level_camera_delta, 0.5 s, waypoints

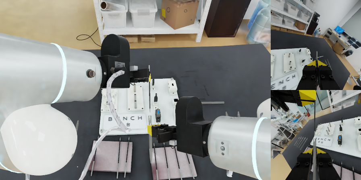R 41 453 254, -65 59 48, 76 49 43, 8. L 27 362 358, 64 58 50, 77 -49 -40, 2. Camera 592, -1 75 66, 100 1 0

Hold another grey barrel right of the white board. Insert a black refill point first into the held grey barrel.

R499500501499500500492 L500510490500500500498
